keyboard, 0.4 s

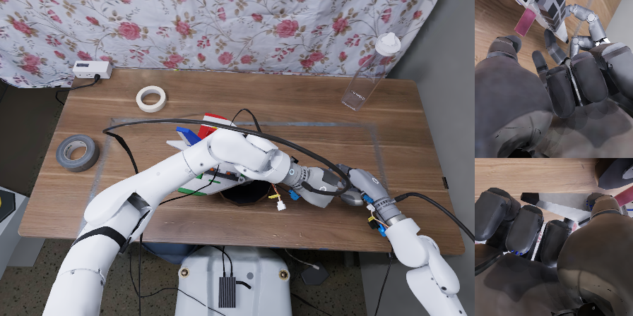R 282 800 303, -65 72 24, -31 4 -95, 22, tips -37 -152 231, -36 -185 234, -13 -144 135, 8 -147 132, 28 -154 129. L 219 759 257, 18 86 48, 97 -8 -22, 20, tips -58 150 223, -58 179 224, -25 147 126, -5 154 128, 13 161 121. Camera 947, 1 90 43, 100 -1 0

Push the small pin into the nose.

R> z14 thumb -4 6 2 index -1 -3 1 L> z3
